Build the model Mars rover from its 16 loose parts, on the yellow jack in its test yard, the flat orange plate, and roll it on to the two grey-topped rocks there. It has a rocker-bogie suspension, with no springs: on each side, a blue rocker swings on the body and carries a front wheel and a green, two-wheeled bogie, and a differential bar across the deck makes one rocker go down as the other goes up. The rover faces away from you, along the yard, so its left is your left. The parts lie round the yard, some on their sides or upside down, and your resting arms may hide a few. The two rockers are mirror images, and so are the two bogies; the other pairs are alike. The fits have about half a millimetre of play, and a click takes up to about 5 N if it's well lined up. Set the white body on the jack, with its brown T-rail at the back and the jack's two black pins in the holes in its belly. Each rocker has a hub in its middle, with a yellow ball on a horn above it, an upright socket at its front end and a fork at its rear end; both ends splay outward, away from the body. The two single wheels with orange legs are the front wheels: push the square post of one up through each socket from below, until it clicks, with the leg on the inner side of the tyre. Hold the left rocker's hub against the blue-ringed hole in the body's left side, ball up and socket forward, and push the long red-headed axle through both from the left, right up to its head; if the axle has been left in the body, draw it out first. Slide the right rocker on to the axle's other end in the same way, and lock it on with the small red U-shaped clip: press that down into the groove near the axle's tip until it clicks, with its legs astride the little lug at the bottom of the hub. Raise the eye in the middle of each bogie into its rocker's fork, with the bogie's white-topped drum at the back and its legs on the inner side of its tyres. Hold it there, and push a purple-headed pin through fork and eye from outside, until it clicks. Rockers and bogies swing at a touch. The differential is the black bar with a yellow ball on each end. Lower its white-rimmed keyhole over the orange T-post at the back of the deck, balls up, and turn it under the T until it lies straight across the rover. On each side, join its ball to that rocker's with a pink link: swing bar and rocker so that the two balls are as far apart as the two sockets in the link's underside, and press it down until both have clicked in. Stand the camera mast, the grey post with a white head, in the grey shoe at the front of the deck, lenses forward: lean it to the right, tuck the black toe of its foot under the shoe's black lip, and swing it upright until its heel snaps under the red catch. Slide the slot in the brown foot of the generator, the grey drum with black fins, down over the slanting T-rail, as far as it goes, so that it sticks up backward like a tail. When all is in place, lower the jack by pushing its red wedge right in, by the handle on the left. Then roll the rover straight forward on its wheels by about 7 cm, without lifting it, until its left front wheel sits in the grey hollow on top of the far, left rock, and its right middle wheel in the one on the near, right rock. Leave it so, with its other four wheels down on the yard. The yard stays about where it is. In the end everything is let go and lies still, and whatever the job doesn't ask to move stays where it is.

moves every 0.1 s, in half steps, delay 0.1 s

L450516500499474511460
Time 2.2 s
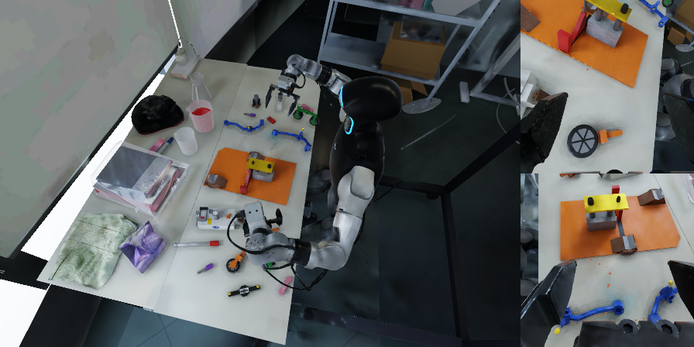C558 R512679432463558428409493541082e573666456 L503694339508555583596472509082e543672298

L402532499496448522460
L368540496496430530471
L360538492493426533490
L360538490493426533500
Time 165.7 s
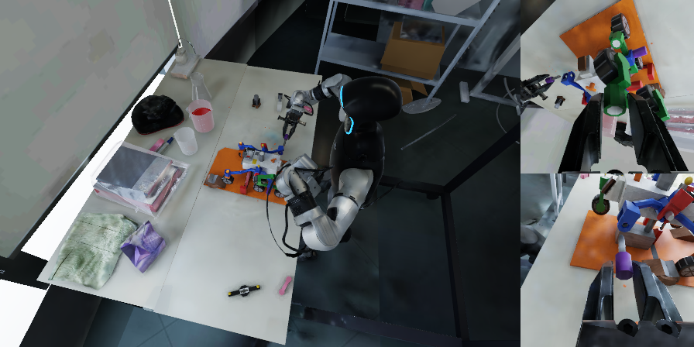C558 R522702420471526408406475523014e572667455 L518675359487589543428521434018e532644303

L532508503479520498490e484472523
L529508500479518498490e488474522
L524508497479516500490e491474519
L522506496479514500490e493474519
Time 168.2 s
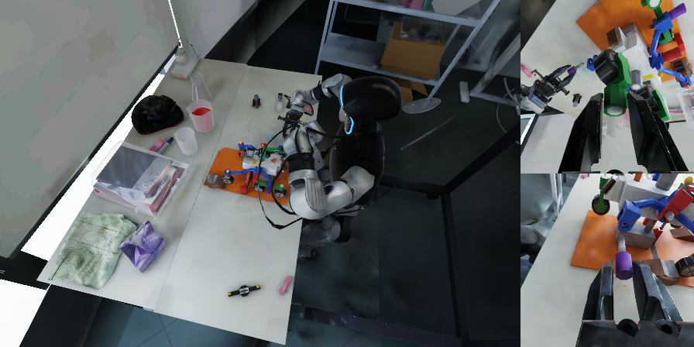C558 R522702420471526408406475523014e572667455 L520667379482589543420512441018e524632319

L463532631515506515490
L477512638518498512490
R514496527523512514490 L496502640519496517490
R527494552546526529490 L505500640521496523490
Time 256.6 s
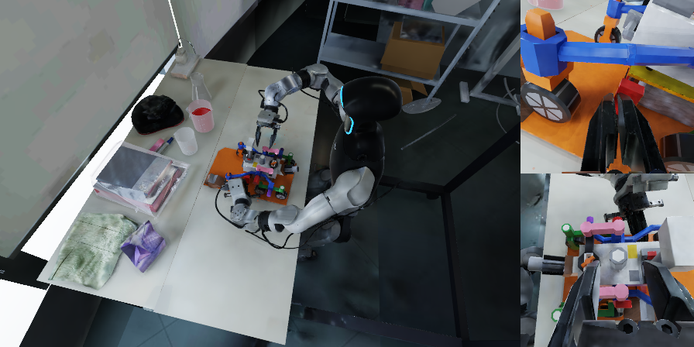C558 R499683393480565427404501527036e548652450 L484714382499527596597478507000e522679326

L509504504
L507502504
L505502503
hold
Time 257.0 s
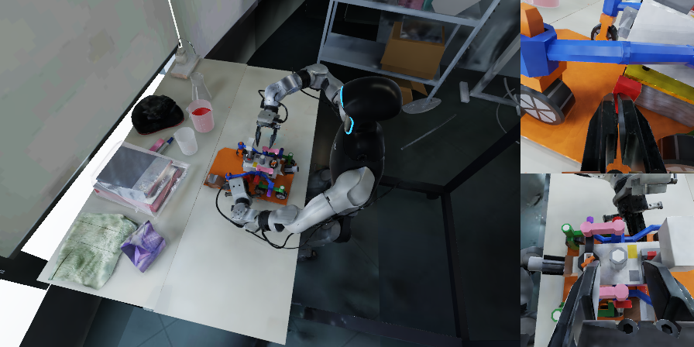C558 R499683393480565427404501527036e548652450 L485715382500527596597478506000e522679326

hold
R499516498499500502500 L496502472489502499500
R500532494499498504500 L491502446477502498500
R501540487498496507491 L483504432465500500500
R499542484500496508491 L478502431461498501500
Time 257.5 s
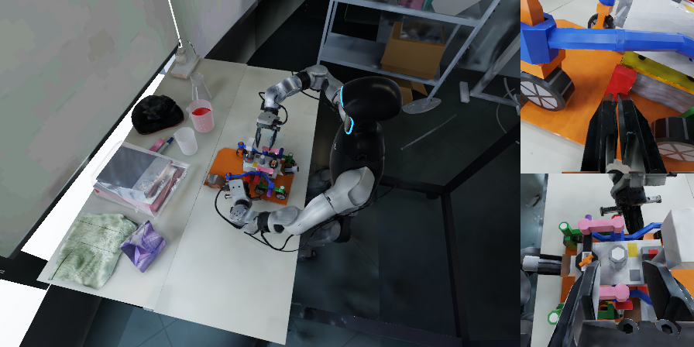C558 R499686393479564426404500528035e548654450 L485715378504535594597478504000e521676324

R498538478500496506495 L477498434459496501500
R497530476 L478494438461494501500
R499520482 L482496453473494501500
R499514490 L487488468485494500500
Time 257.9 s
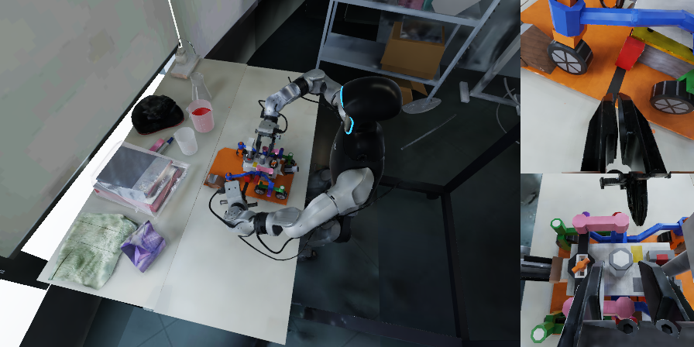C558 R498692389478563426404497526029e547657449 L483714368505555583598480508000e520668319

R500512494 L484478473494494502500
R500510494 L483470476497494503500
R501508496 L483474478499494502500
R503508495 L486476479499494502500
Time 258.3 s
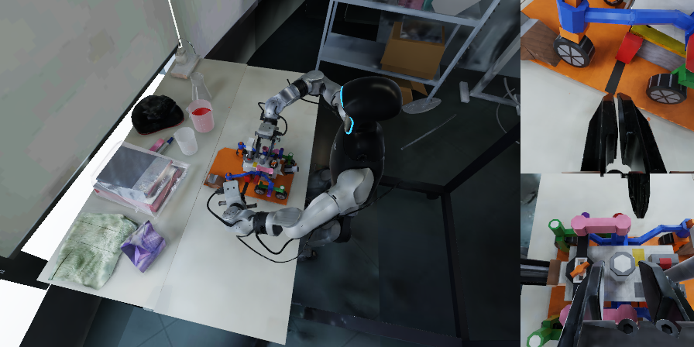C558 R498693388478563426403497526029e546658449 L482712365505559581598480508000e520665318

R503508495 L484478482499494502500
R503508495 L484478482499494502500
R501510496 L484478482499492504500
R501510498 L484480482499492504500
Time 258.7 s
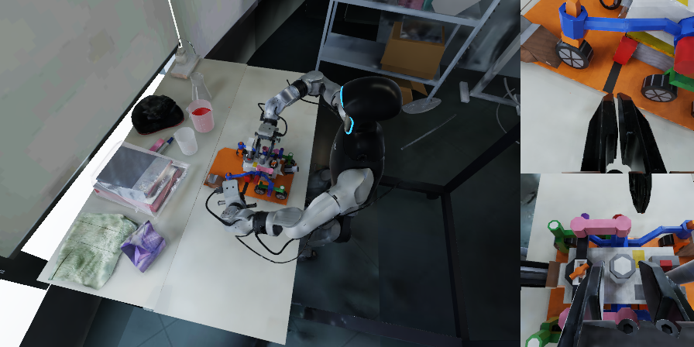C558 R498693388478563426403496526029e546658449 L482709364507559581598479507000e520664317

R501508498 L484484486501492504500
R502506499 L482488488501492504500
R504506499 L485490490501494504500
R504506499 L485490492501494504500
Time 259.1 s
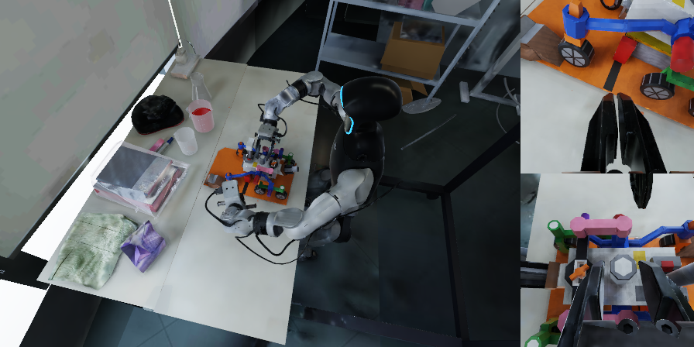C558 R498693387478563426403497526029e546659448 L482708363506559580598479508000e520663316

R502504499 L485490492501492504500
L485490492501492504500
L486492494501494504500
L491492496
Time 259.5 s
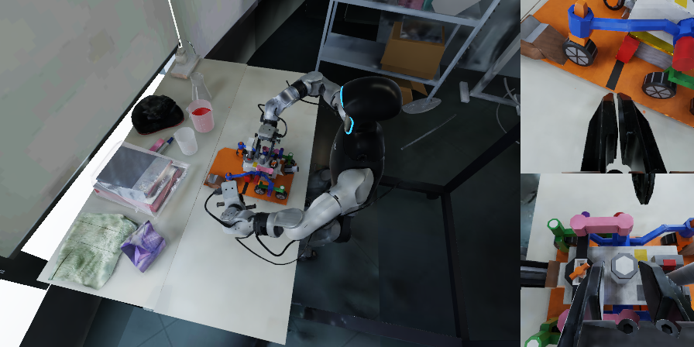C558 R498694387478563426403497526029e546659448 L481708362504559580598480509000e520662316

L495494497
hold
hold
hold
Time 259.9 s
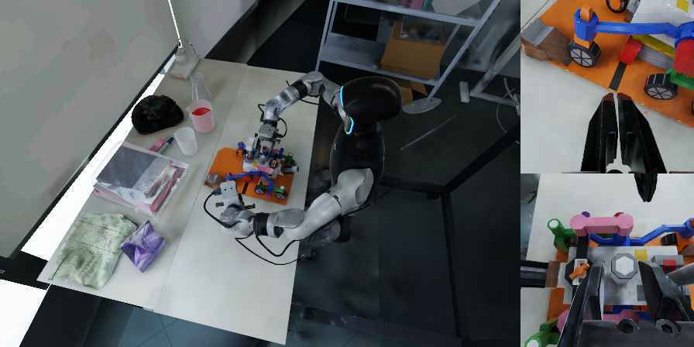C558 R498694387478563426403497526029e546659448 L480707362503559581598481510000e520662316

hold
R494500502
R488500503
R487500504
R485496504
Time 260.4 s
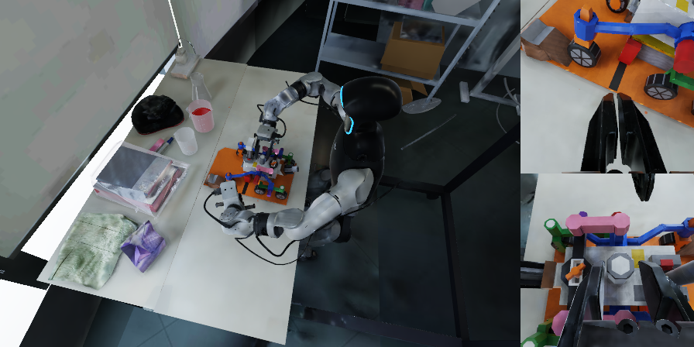C558 R497694388478563426403497526029e545659448 L480707362503559581598481510000e520662316

R483496505
R485496504
R485496504499500504500
R483494505
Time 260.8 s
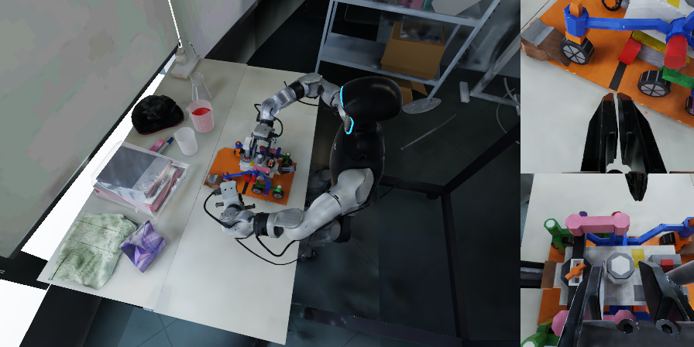C558 R495694388478563426403497526029e544659447 L480707362503559581598481510000e520662316

R483494505
R483494507499500504500
R481492507500502506500
R483492505
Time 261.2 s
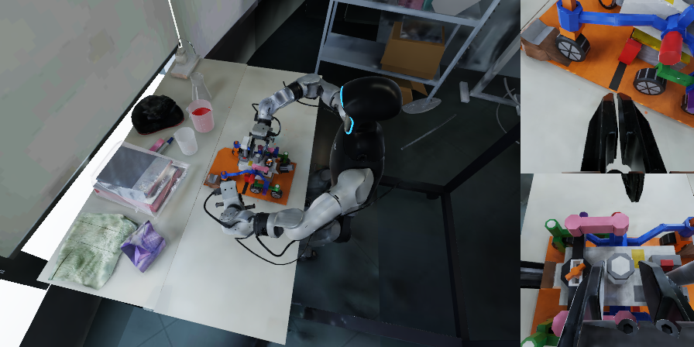C558 R493694389479562425403497525029e543660446 L480707362503559581598481510000e520662316

R481492505
R477492507502502506500
R479492506502502506500
R479492506
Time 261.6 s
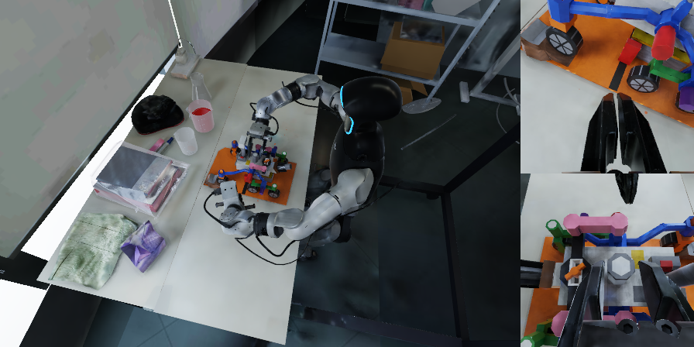C558 R491694389478562425403496525029e542660446 L480707362503559581598481510000e520662316

R479492508
R481494507
R481494507
R479494508
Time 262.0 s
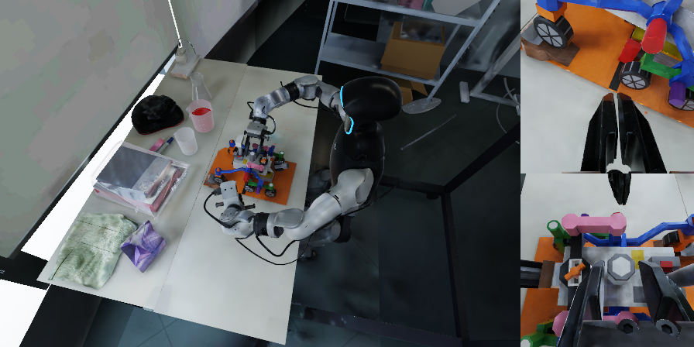C558 R488693390477562425403495525029e541660445 L480707362503559581598481510000e520662316

R479494508
R479496508
R481496507
R487494504
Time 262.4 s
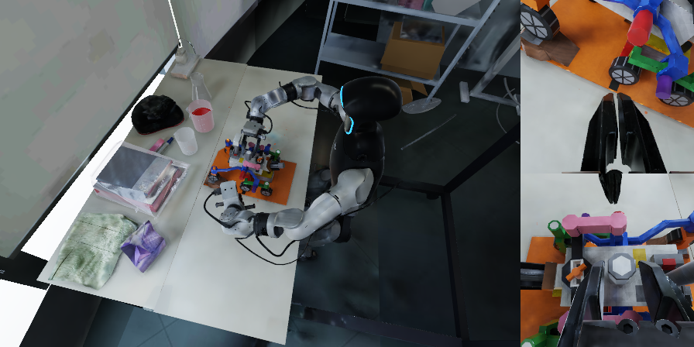C558 R485693391476562425404494526029e540660443 L480707362503559581598481510000e520662316

R488494501
R488494501
R490494501
R494494502
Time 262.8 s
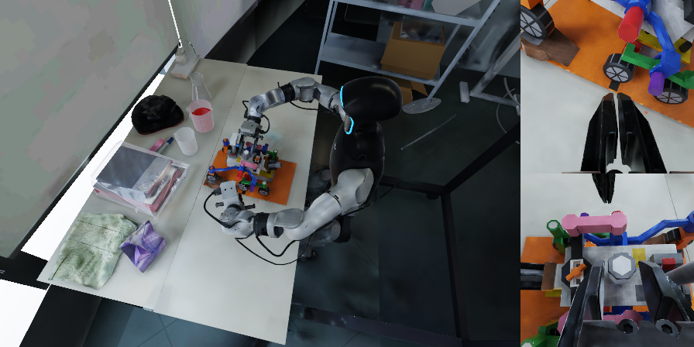C558 R483694392476562425404494527029e539660442 L480707362503559581598481510000e520662316

R496494501
R496494501
R498494501
R498494501
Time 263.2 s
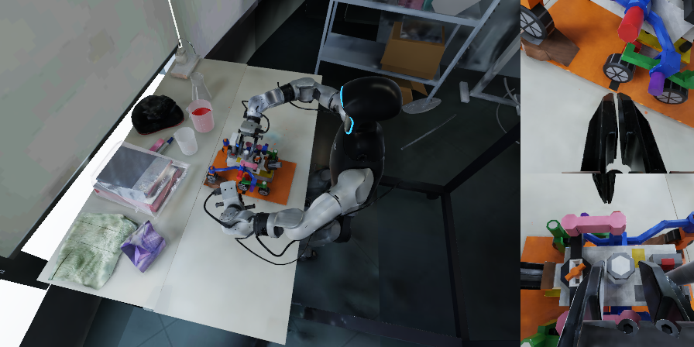C558 R483694392476562425404494526029e538660442 L480707362503559581598481510000e520662316

R498494499
R498494501
hold
hold
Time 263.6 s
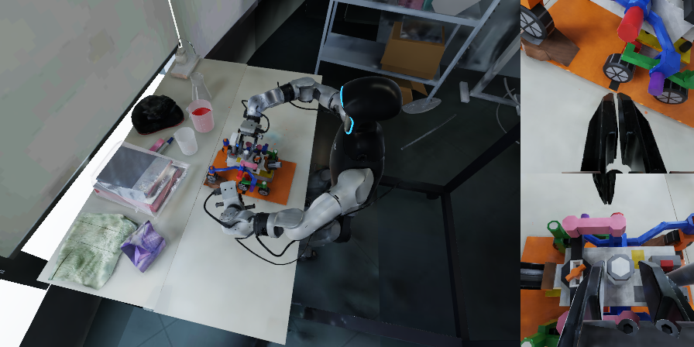C558 R483693392476562425404494526029e538660442 L480707362503559581598481510000e520662316

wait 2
R499500502500500500508
R500500500500500500508
R507484517500500500505
R514470535
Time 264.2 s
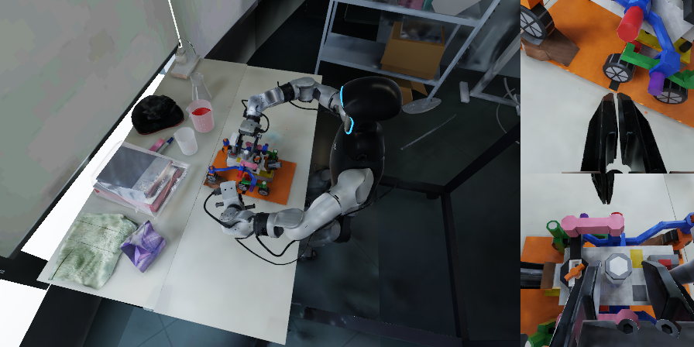C558 R482693393475562426404493526035e539659443 L480707362503559581598481510000e520662316

R519458545
R520454542
R524454539496496499500
R522456540496496499500
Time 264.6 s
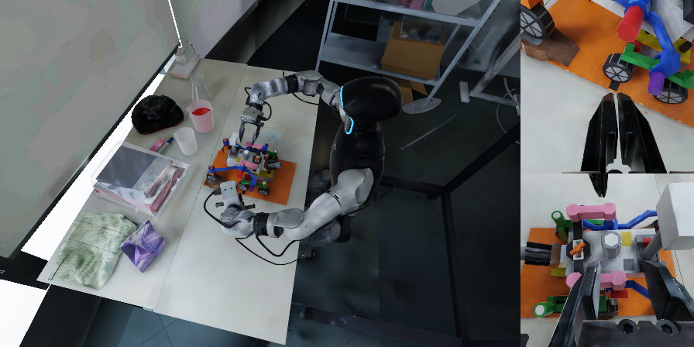C558 R484686402473563427404492528036e543656446 L480707362503559581598481510000e520662316

R516470520496496499500
R507486504
R503496497
R503496497
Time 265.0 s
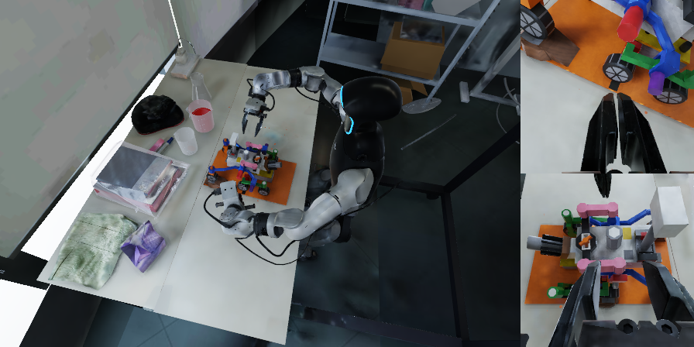C558 R486682406474563426404493527036e545653448 L480707362503559581598481510000e520662316

R503498497
R503498497
hold
hold
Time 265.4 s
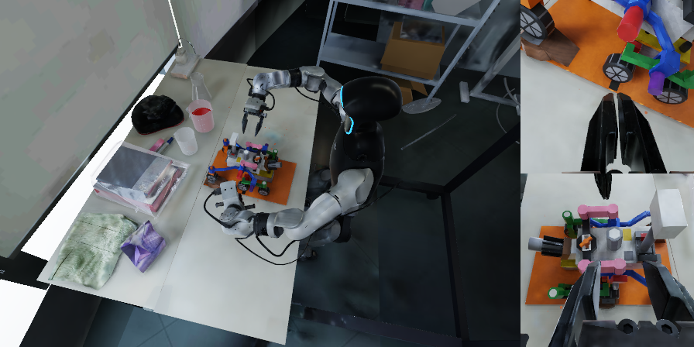C558 R487681406475562426404493527036e545653448 L480707362503559581598481510000e520662315

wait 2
L499490488500500500540
L499480475500500500540
L501474466500500500529
L500474465500500500509
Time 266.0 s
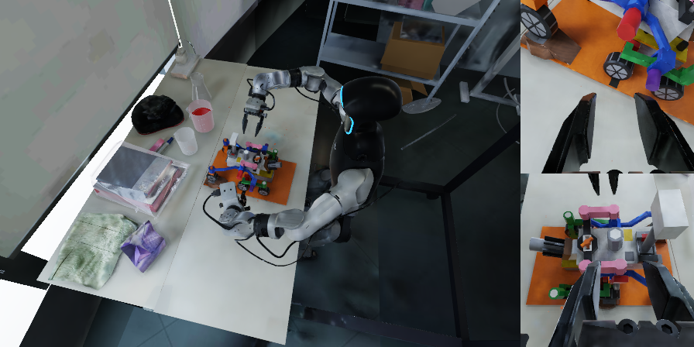C558 R487681406475562425404493527036e545653448 L480705359502559581598481511034e521661314

L502482479
L502492491
hold
hold
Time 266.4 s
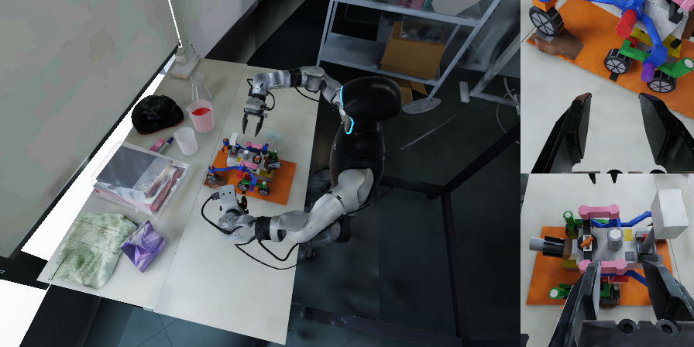C558 R487681406475562425404493527036e545653448 L480702355502559581598482511039e522659313

hold
hold
hold
hold
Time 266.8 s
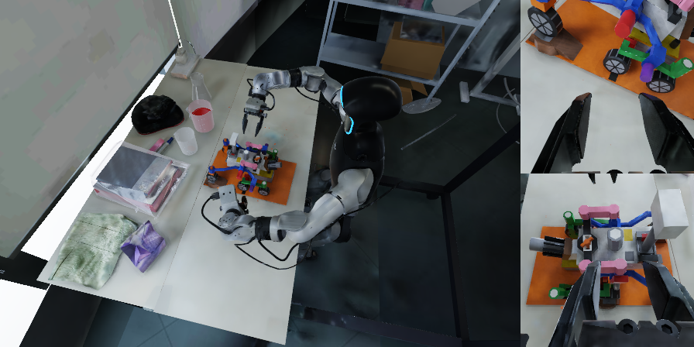C558 R487681406475562425404493527036e545653448 L480702356502559581598481511039e522659313

hold
hold
hold
hold
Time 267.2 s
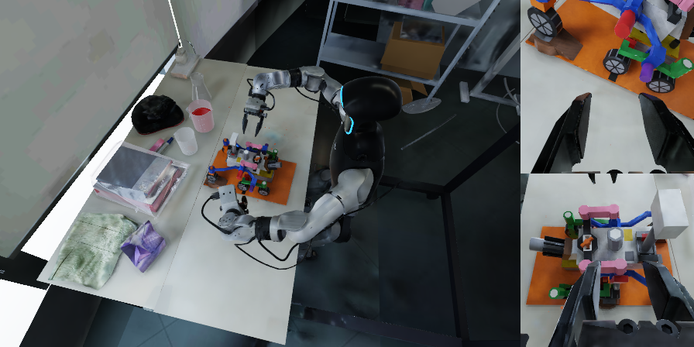C558 R487681406475562425404493527036e545653448 L480702356502559581598481511039e522659313

hold
hold
hold
hold
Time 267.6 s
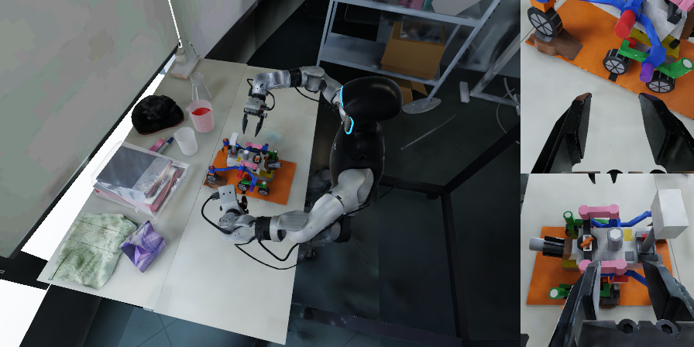C558 R487681406475562425404493527036e545653448 L480702356502559581598481511039e522659313

done
